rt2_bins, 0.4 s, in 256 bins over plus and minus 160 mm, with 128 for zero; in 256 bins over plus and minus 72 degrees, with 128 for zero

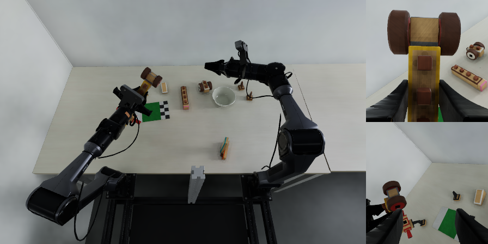R 388 -83 374, 41 87 -27, 57 -48 -66, 55. L 317 197 298, 90 -30 -31, -41 -82 -40, 31. Camera -170 16 934, 48 1 -88, 2 -100 0

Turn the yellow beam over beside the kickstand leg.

0 117 115 146 141 144 117 115 122 130 129 89 151 138 255
